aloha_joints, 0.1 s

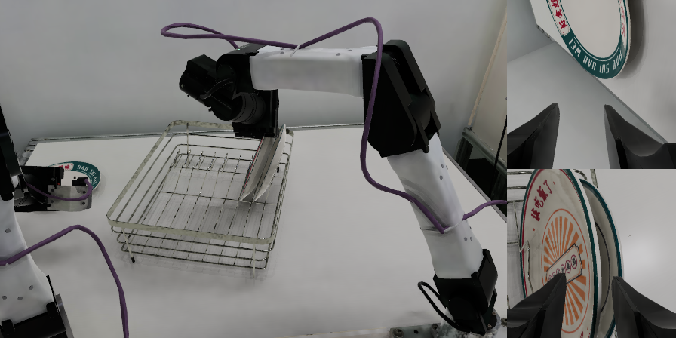R joints 49 122 113 -63 61 61, 393 -47 195, 75 -47 -47, -43 -88 19, 32. L joints 24 85 33 14 26 109, 377 429 97, 81 -10 -57, -57 6 -82, 32. Camera -398 68 620, 83 -9 -54, -11 -99 1
[0.421, 1.478, 0.575, 0.247, 0.459, 1.908, 0.36, 0.856, 2.134, 1.966, -1.100, 1.057, 1.065, 0.36]

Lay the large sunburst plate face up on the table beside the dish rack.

[0.421, 1.478, 0.575, 0.247, 0.459, 1.908, 0.37, 0.856, 2.135, 1.966, -1.100, 1.057, 1.065, 0.35]
